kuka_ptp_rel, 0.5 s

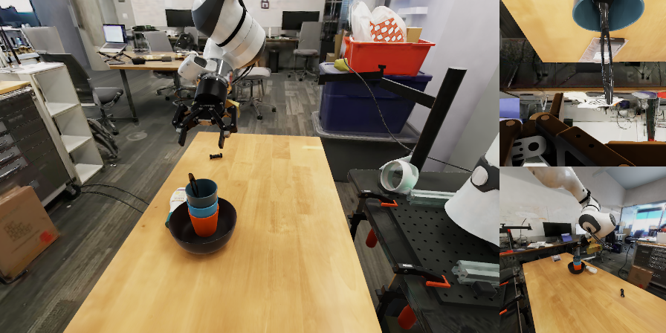R joints -33 39 17 -95 43 107 -130, 633 -13 252, 1 82 -57, -100 2 1, 88. Camera 458 451 507, 11 -84 -54, -99 -13 0

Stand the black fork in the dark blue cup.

END
